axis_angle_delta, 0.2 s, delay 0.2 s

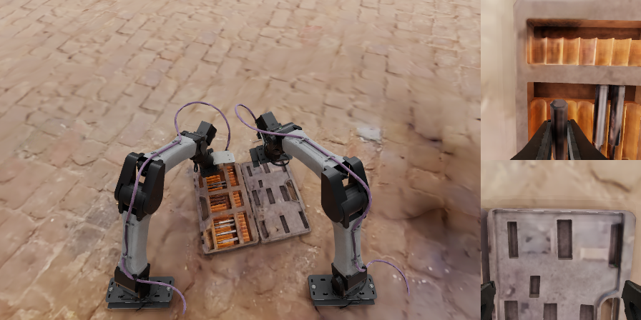R 428 -106 118, 32 7 -95, 24 -97 1, 90. L 415 95 54, 11 -28 -95, -97 -24 -4, 11. Camera -121 0 933, 56 0 -83, -1 -100 0

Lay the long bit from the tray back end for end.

left position: -0.7 0.4 -2.0; rotation: 0.48 0.82 -0.33 3.1; gripper: 2.6
